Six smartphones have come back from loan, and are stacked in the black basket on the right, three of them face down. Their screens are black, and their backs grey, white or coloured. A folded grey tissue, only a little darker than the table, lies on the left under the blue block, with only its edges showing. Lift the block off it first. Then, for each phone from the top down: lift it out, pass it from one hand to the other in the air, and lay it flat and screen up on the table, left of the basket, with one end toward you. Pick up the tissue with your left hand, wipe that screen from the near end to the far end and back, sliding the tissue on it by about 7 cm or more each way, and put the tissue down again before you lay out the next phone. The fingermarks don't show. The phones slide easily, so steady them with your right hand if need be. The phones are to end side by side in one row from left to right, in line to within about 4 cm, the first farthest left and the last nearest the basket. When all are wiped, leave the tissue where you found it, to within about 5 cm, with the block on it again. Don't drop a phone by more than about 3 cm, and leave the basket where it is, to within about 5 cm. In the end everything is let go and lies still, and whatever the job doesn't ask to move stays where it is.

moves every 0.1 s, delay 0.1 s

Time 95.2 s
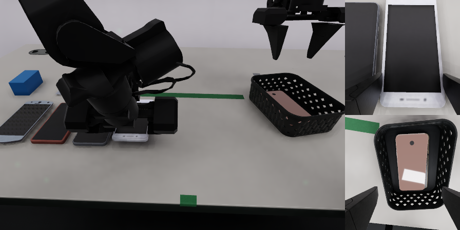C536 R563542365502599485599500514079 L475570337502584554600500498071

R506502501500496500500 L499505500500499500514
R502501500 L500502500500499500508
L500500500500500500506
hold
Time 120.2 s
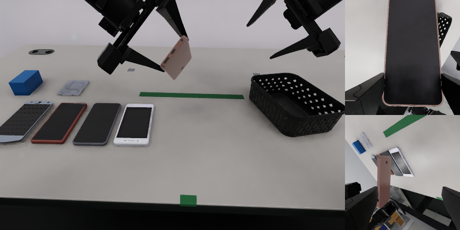C536 R540531360425566492561564453079 L497535345571570507564432536066

R517508503505487485500 L499519495511502516490
R517508503505488484500 L500519495511503516490
R518507503505488484500 L499520494511502517490
R518507503504487485500 L500519495512502517490
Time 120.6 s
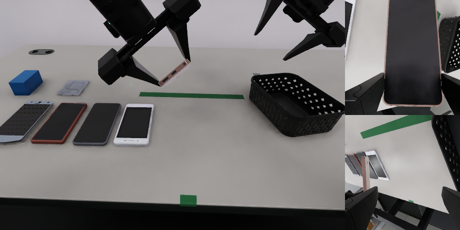C536 R547534362443581485580552470079 L497542343554582516579443524066

R517507503504487485500 L500518495512503516490
R517508503504487485500 L498519496512502516490
R517507503504487484500 L498519496512502516490
R518507503504487484500 L499520496511502517490
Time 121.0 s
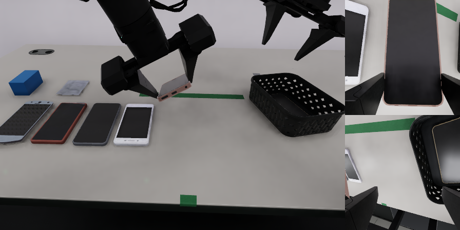C536 R553537363464591482593535488079 L496549341536589529591460512066

R518507504504487485500 L499520496511502517490
R518507504504487485500 L499520496512503517490
R517507503504488485500 L499522495512503516490
R517506503504488485500 L499524495512502516490
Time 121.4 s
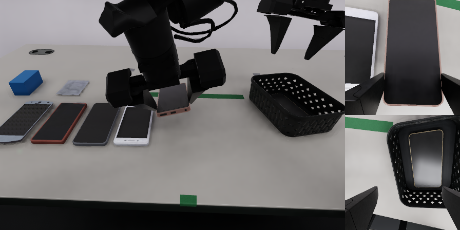C536 R560540364487597482599515507079 L496557339516589542598481503066

R512505502503491489500 L500526496511502514490
R509503502502493492500 L500528497509501513490
R504502501501497497500 L500524499505501507490
L499521500502500503490
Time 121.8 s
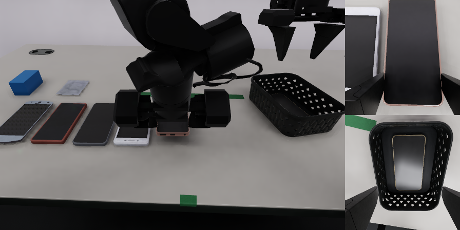C536 R565542365502599485598501519079 L496567337502585553600499498066

L500515500
L500510500
L500504501500500500514
L499501501500500500509
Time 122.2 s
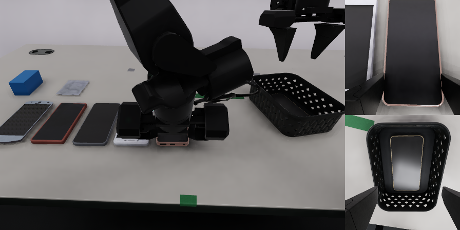C536 R565542365502599486598500520079 L496573337501584554600500499067

L499501500500500501506
hold
L499494499
L499487499
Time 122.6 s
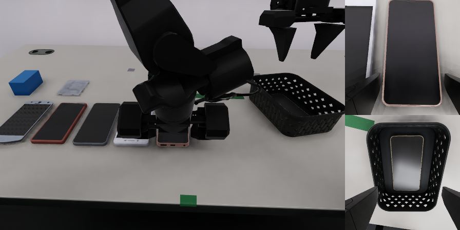C536 R565542365502599486598500520079 L496572337501584554600500499075

L492480505499500500500
L485478511497500500500
L477484517495500500500
L474491519494501501500
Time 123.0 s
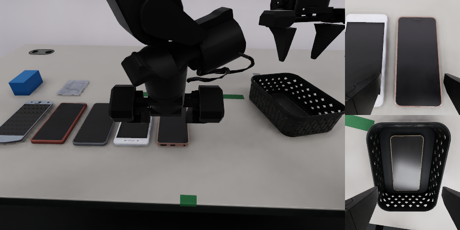C536 R565542365502599486598500520079 L492565340501585552600500499075

L473495520493501501500
L473496521494501501500
L472498520494500501500
L472499520494500501500
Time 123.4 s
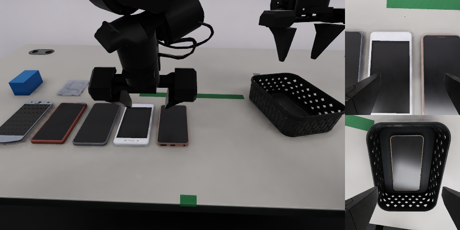C536 R565542365502599486598500520079 L482562349500590545600500499075

L473499521493500500505
L473499522493501500505
L472500521493501501500
L473500521494500501500
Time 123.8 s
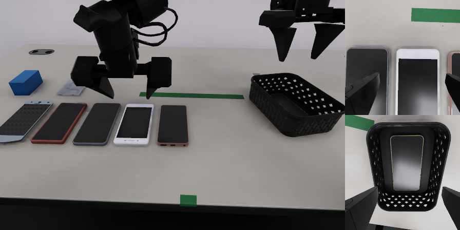C536 R565542365502599486598500520079 L470562357500593536600500499079

L474500521494500500500
L473501521494500500500
L472501521494501501500
L473501521494501501500
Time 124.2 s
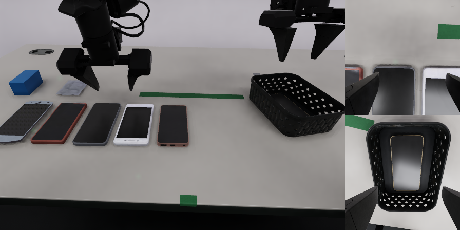C536 R565542365502599486598500520079 L460562366500596528600500499079

L473501521493500500500
L473501521493500500500
L473501521493500501500
L473501521494501501500
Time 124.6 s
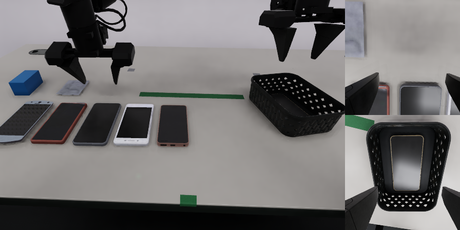C536 R565542365502599486598500520079 L449562374500598520600500499079

L472501522494501500500
L472502521494500500500
L473503521494500500500
L475504520494501500500
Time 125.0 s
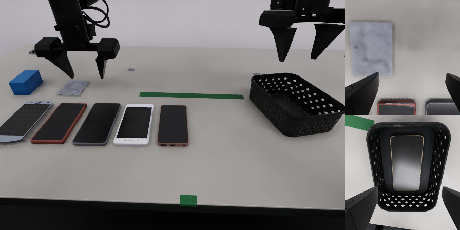C536 R565542365502599486598500520079 L438563383500599511600500499079

L485502512496501500500
L487503510496500500500
L487505510496500501500
L486503511497500501500
